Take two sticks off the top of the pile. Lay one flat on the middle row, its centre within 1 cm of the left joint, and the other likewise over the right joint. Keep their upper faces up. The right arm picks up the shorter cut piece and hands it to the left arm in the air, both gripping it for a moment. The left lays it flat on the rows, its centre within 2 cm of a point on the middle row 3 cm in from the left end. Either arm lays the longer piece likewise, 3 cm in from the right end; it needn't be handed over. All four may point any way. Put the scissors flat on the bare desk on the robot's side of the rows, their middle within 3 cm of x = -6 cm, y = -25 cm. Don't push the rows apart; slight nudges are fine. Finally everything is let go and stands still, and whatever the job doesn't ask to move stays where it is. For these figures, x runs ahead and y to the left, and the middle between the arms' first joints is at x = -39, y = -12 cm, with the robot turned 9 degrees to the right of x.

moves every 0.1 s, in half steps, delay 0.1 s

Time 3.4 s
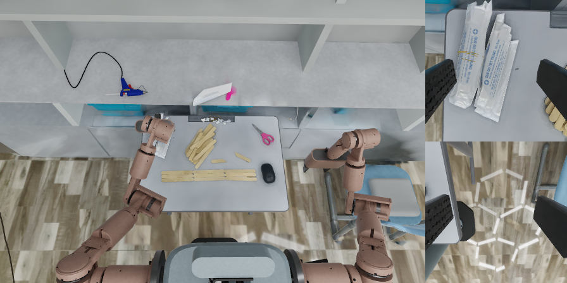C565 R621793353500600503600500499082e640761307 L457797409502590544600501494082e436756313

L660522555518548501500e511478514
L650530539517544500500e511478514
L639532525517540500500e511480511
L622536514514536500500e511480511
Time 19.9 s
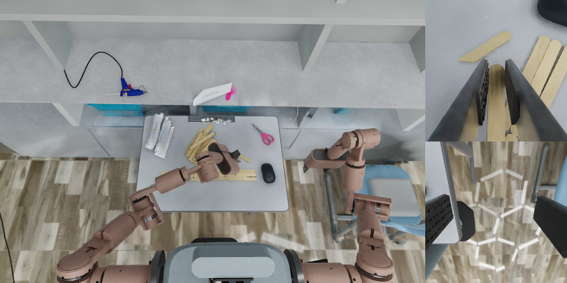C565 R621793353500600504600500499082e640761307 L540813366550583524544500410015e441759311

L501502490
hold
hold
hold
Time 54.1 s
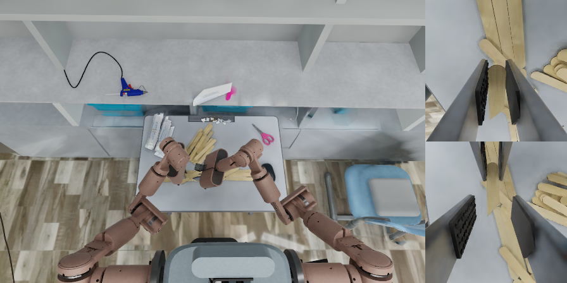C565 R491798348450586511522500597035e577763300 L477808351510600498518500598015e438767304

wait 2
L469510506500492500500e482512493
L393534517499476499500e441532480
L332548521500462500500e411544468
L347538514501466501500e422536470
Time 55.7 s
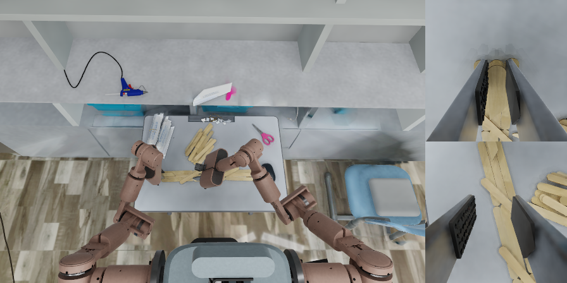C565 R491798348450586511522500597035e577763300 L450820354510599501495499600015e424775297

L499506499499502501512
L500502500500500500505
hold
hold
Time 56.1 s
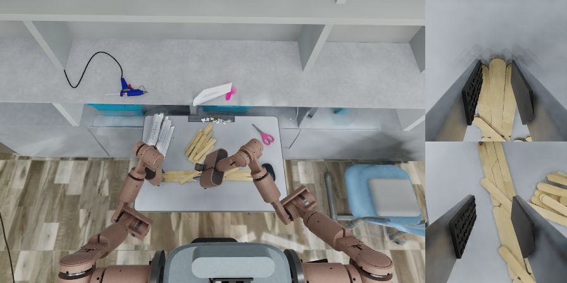C565 R491798348450586511522500597035e577763300 L450821354510600500496500600028e422775297

hold
L500474500500500500532
L500450500500500500532
L480436500500500500511
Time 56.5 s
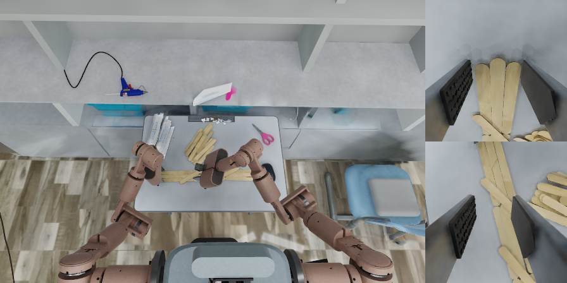C565 R491798348450586511522500597035e577763300 L449817353509600500496500600059e421774299

L462432496
L452430494e465476527
L452432494e460474528
L467460499
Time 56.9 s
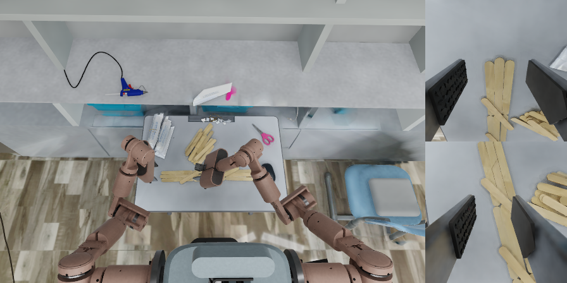C565 R491798348450586511522500597035e577763300 L443805352510600500496501600059e419770303

L490486501
hold
hold
R528518523497504497500e514502506
R599556579496516490500e548510520
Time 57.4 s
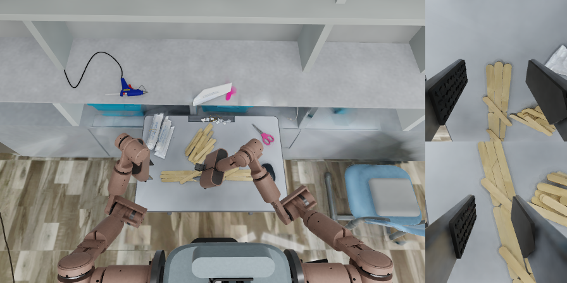C565 R493799349451586511522501597035e580763301 L440801352509600500496500600059e417768305

R684592636494528486500e588516531
R743602655494536483500e612516535
R743586635494536483500e608508531
R675552587497524489500e575502521
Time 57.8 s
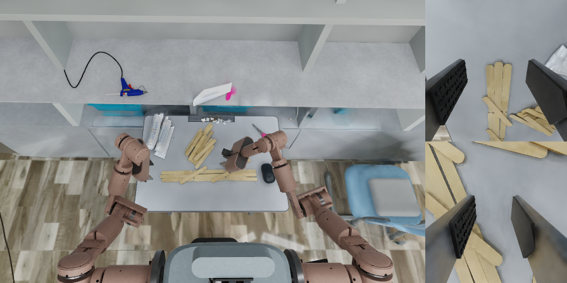C565 R535817377464592517543500590035e594765306 L440801352509600500496500600059e417768305

R579520537499512496500e534500508
R518504507
hold
hold
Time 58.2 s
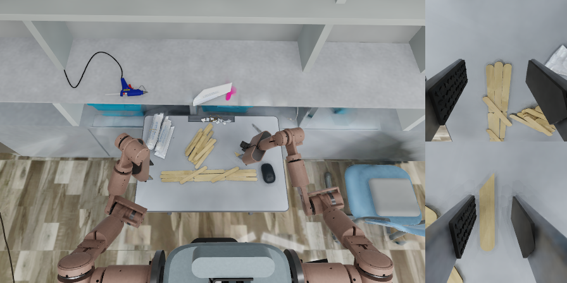C565 R545820382466592518548500588035e601766307 L440801352509600500496500600059e417768305

hold
R499502499
R497502497
R496502496
R499502496
R499502496500498500500
R497504497
R496504496
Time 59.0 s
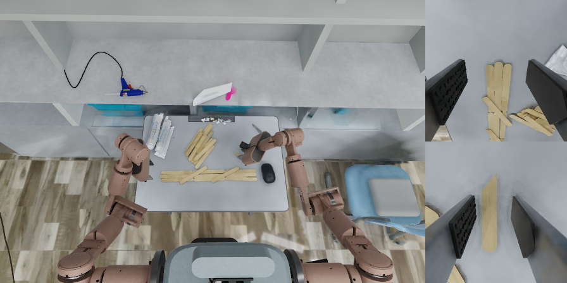C565 R545820381466592518548500588035e601766307 L440801352509600500496500600059e417768305

R496504496
R496504496
R497504497
R500504497
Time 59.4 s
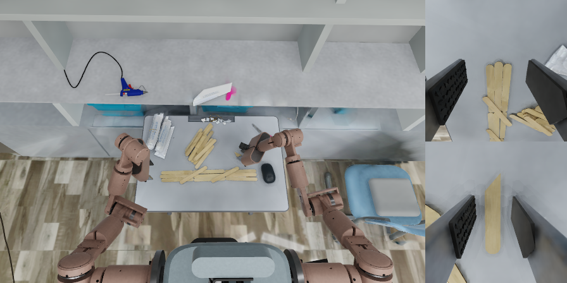C565 R544821381466592518547500588035e601766307 L440801352509600500496500600059e417768305

R500504500
R500506500
R500506500
R500506500
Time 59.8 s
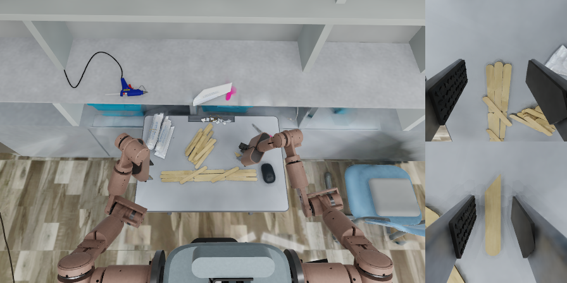C565 R544821381466592518548500588035e601767306 L440801352509600500496500600059e417768305

R500506500
R500506497
R500506497
R500506500
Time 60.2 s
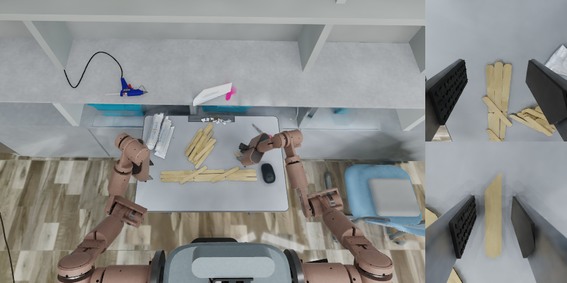C565 R544822380466592518548500588035e601767306 L440801352509600500496500600059e417768305

R500506500
R500506500
R500500500
R500500500
R501500499
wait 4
R499502499500500500476
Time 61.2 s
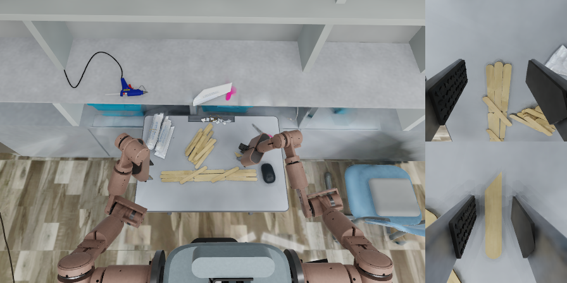C565 R544822381466592518548500588035e601767306 L440801352509600500496500600059e417768305

R499500499500500500476
R501500499500500500489
hold
hold
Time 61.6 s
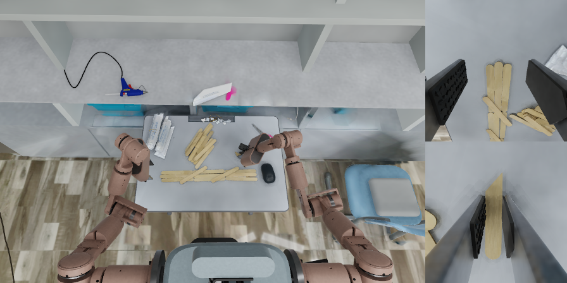C565 R544822381466592519548500588015e601767307 L440801352509600500496500600059e417768305

hold
R500460500500500500506
R500420500
R499440504
R499480504
hold
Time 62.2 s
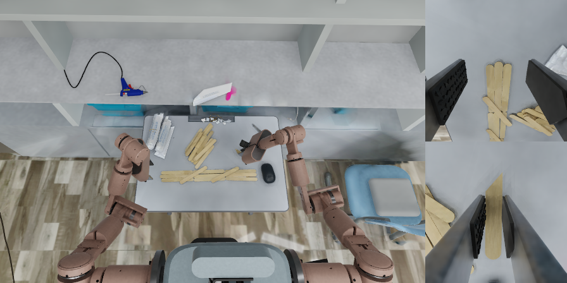C565 R544813380466592519547500588015e602765308 L440801352509600500496500600059e417768305

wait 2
R506498492500498500500e511504497
R520498463501488501500e541518487
R535502428501476501500e574532474
R544510397501468499500e590536466
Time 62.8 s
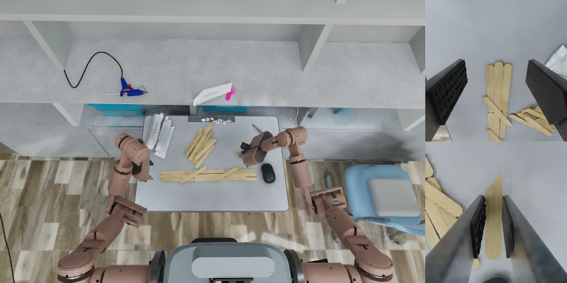C565 R546812373463592516539500592015e608767306 L440801352509600500496500600059e417768305

R542514390500468497500e586530465
R531514415497476497500e561518473
R518508462499490499500e527506487
R506502492
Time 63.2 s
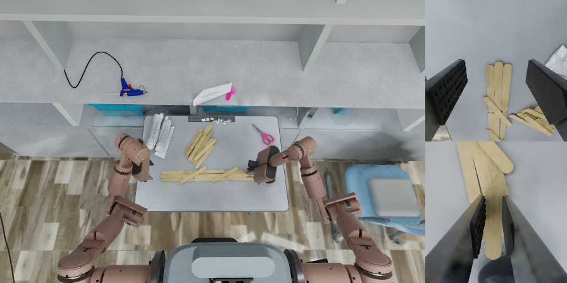C565 R552814357463592509524500597015e619772302 L440801352509600500496500600059e417768305

hold
hold
hold
R500512503
R501524504
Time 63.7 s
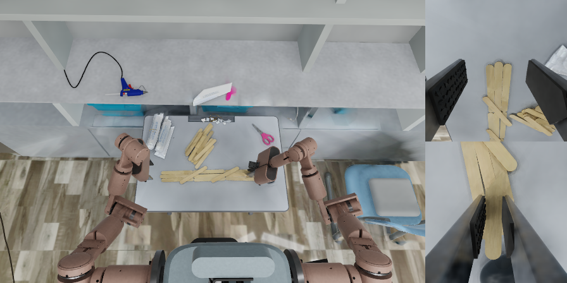C565 R552814356462592509524500597015e620772301 L440801352509600500496500600059e417768305

R501528504
R501526504
R501524504
R500514503
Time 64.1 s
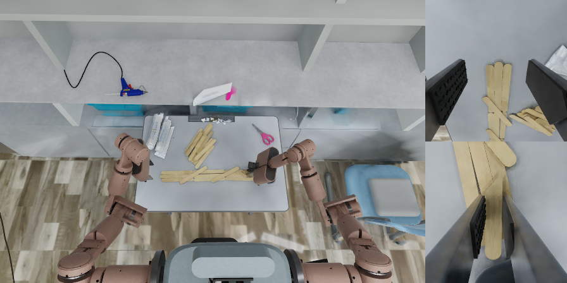C565 R552820358462592509524500597015e620773299 L440801352509600500496500600059e417768305

R500504500499500499514
R500500500499500499513
R500500500500500500505
hold
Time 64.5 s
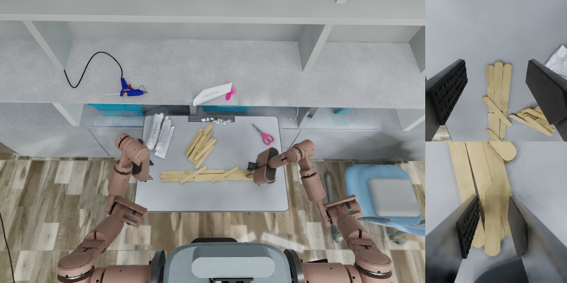C565 R553821358463592509524500597028e620773299 L440801352509600500496500600059e417768305

hold
hold
R500460500500500500540
R500420500500500500540
R499442504501500501529
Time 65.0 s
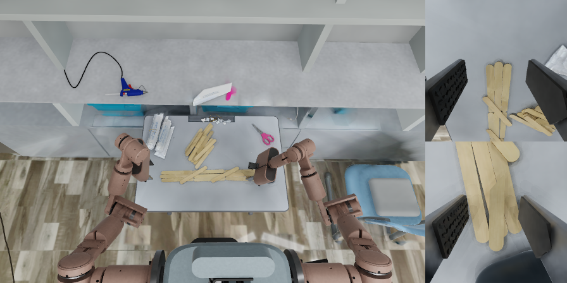C565 R553814357464593508523501597067e620772301 L440801352509600500496500600059e417768305

R499480504501500501512
R500500500500500500505
hold
hold
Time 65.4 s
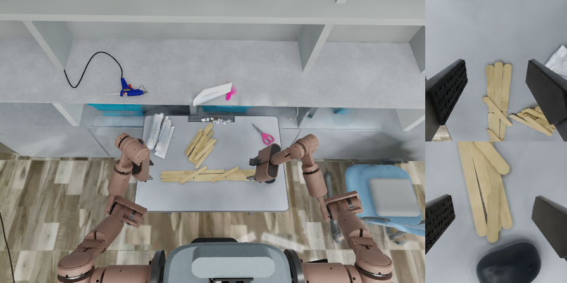C565 R553811358463592509524500597079e620770304 L440801352509600500496500600059e417768305

R509500534501512501500e499498504
R533500617506542508500e493492510
R574506698510574516500e487488516
R618516722510586516500e486486520
R630524684507576513500e486486520
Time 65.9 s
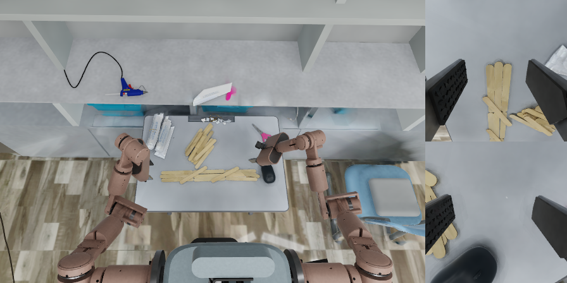C565 R567813391464588531563499577079e618768306 L440801352509600500496500600059e417768305

R595520612506550508500e492490514
R541512541501522504500e499496504
R508504508
hold
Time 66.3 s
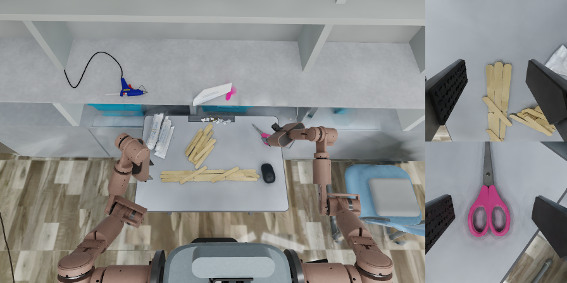C565 R580815406469586540580500561079e617767308 L440801352509600500496500600059e417768305

hold
hold
R496510496501496499500
R494522492501494499500
R494520492
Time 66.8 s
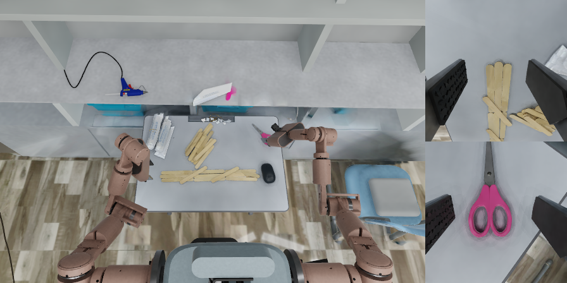C565 R579817405468586540578500562079e617767307 L440801352509600500496500600059e417768305

R499520496
R500522500
R500520500
R499510499500498500461
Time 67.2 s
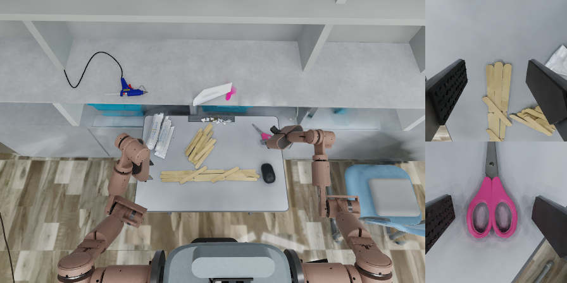C565 R579820405468586540578500562079e617768306 L440801352509600500496500600059e417768305

R499504499500498500461
R500502500500500500482
R500500500500500500488
R501500499500500500488
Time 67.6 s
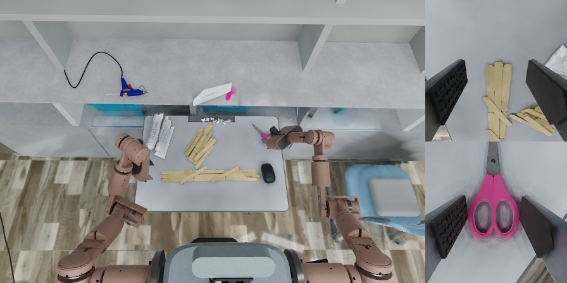C565 R579821405468586540578500563052e617768307 L440801352509600500496500600059e417768305

R501500499499500499488
R500462500
R499420501
R500440503
R500478503
hold
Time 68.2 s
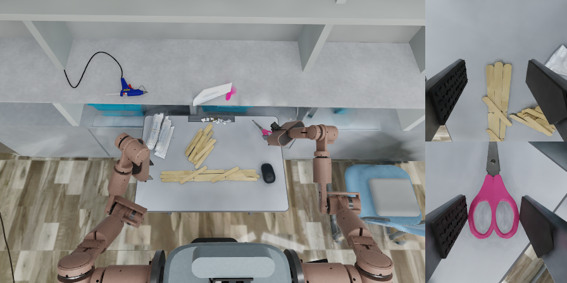C565 R578811405468586540577500563052e617766308 L440801352509600500496500600059e417768305

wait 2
R480502477500488500490e504508493
R429508415500456497490e508522475
R374514329500420497490e513538456
R350520251497394497490e517548441
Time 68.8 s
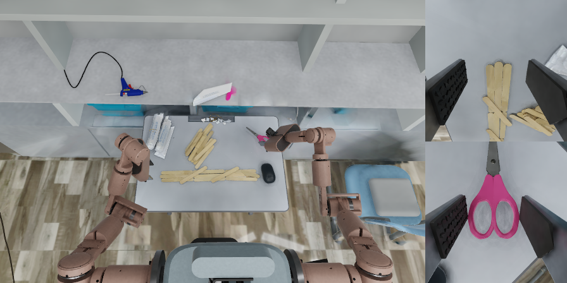C565 R568812393461586532561498579052e618769305 L440801352509600500496500600059e417768305

R367520209497384500490e518546436
R408512224496396504490e517538443
R454508308494432503490e511524460
R487504419497472500490e504510484
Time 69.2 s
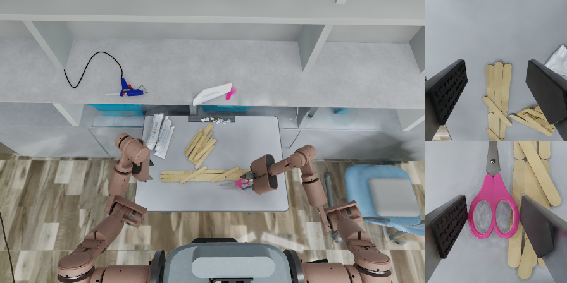C565 R543815335450586492485501599052e621777295 L440801352509600500496500600059e417768305

R499500484
hold
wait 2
R499512501
R499524501
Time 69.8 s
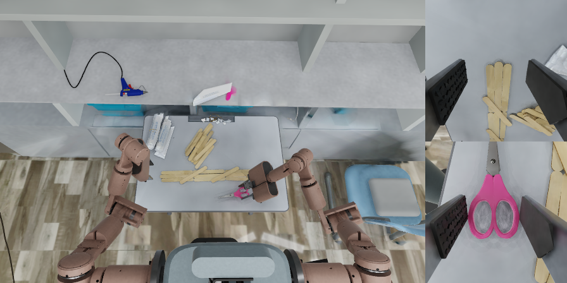C565 R543815334450586491483500599052e622778293 L440801352509600500496500600059e417768305

R500528500
R501528499
R501516499501502501518
R500506500500502500518
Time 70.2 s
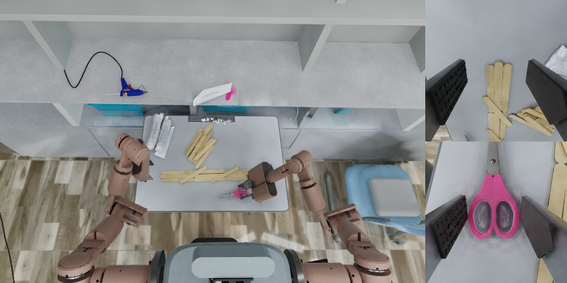C565 R543820334450586492484500599060e622779291 L440801352509600500496500600059e417768305

R500502500500500500510
hold
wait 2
R500474500500500500510
R500450500500500500510
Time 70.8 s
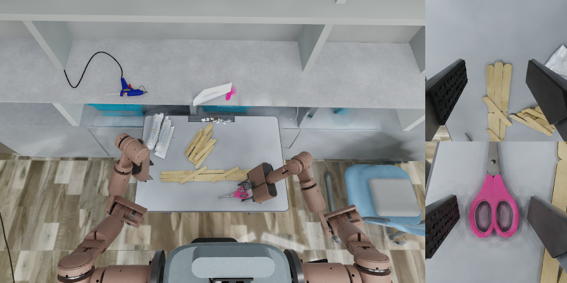C565 R543819333450586492484500599075e623778291 L440801352509600500496500600059e417768305

R520436506
R540434508
R550434510e541468532
R550434510e544466535
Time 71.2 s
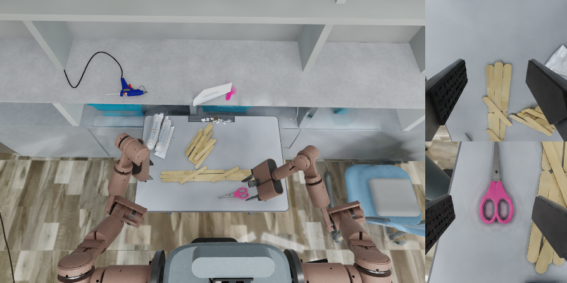C565 R548808334450586492484500599079e624776296 L440801352509600500496500600059e417768305

R533460510
R511486506
hold
hold
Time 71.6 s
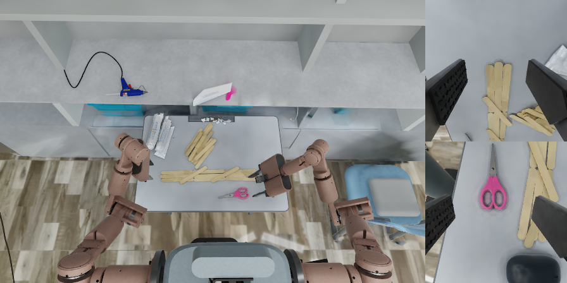C565 R553800336449586493484499599079e629772300 L440801352509600500496500600059e417768305

hold
hold
hold
hold
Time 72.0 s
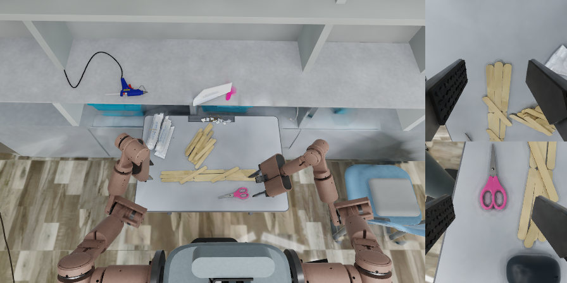C565 R553800336449586493484499599079e629772300 L440801352509600500496500600059e417768305

hold
hold
hold
hold
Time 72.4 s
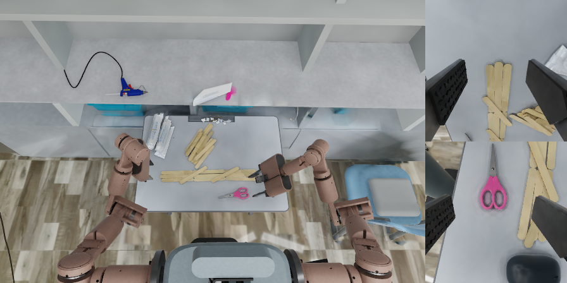C565 R553800336449586493484499599079e629772300 L440801352509600500496500600059e417768305

hold
hold
hold
hold
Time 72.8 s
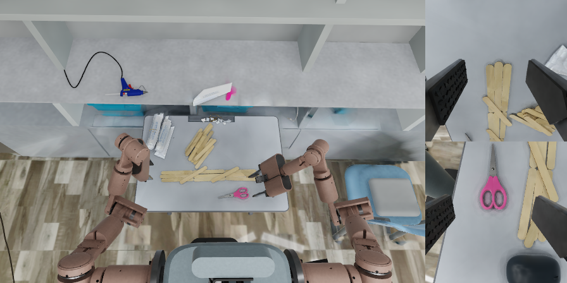C565 R553800336449586493484499599079e629772300 L440801352509600500496500600059e417768305

done
